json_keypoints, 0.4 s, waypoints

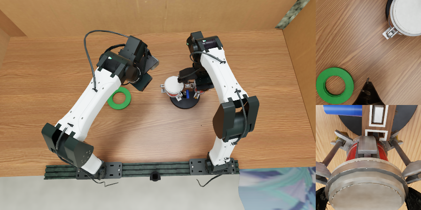R 351 -220 171, -2 -24 -97, 100 5 -3, 73. L 338 37 233, 26 -24 -94, -69 -72 -1, 0. Camera 4 -19 907, 32 0 -95, -3 -100 -1
{"right": {"points": [353.3, -191.3, 287.7, 304.8, -222.1, 172.5, 397.9, -217.3, 169.7]}, "left": {"points": [307.6, 65.3, 345.4, 331.3, 29.4, 232.9, 345.2, 43.8, 233.0]}}

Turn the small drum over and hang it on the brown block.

{"right": {"points": [354.4, -190.9, 290.7, 329.1, -220.2, 174.0, 382.4, -219.0, 174.3]}, "left": {"points": [307.6, 65.3, 345.4, 331.4, 29.4, 232.9, 345.2, 43.8, 233.0]}}
